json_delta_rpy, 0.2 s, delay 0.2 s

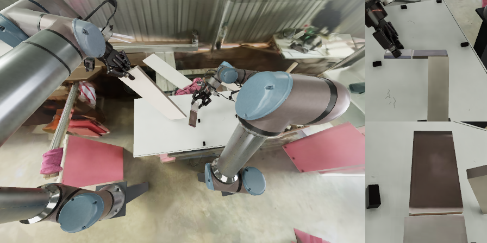R 500 -207 96, -37 57 -73, 27 82 50, 61. L 508 142 381, -18 -57 -80, -95 30 0, 16. Camera 73 4 781, 41 -13 -90, -15 -99 8

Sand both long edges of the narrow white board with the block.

{"right": {"position": {"x": 2.5, "y": 3.6, "z": 2.6}, "rotation": {"roll": 3.9, "pitch": -1.3, "yaw": 0.0}, "grip": 0.24}, "left": {"grip": 0.00}}
